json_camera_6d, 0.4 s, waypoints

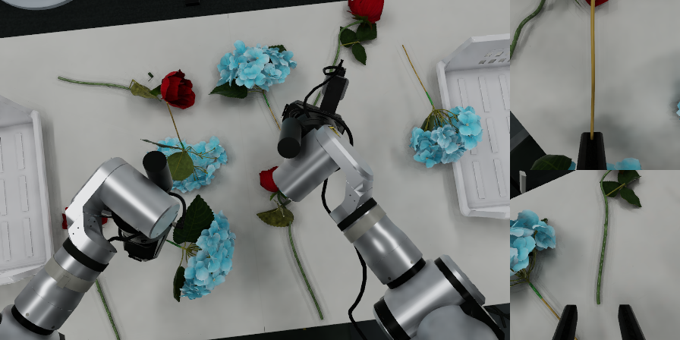R 121 -115 905, 12 -43 89, 95 32 2, 40. L -196 129 856, -9 38 92, 36 -85 39, 0. Camera 962, 0 -16 -99
{"right": {"position": [0.121, -0.115, 0.905], "rotation": [0.296, -0.843, -0.450, 0.947, 0.319, 0.025], "gripper": 0.040}, "left": {"position": [-0.196, 0.129, 0.856], "rotation": [-0.931, -0.361, 0.061, 0.355, -0.852, 0.385], "gripper": 0.000}}

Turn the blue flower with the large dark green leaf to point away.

{"right": {"position": [0.121, -0.114, 0.905], "rotation": [0.297, -0.843, -0.449, 0.947, 0.320, 0.025], "gripper": 0.041}, "left": {"position": [-0.179, 0.130, 0.793], "rotation": [-0.999, -0.035, 0.009, 0.036, -0.918, 0.396], "gripper": 0.000}}
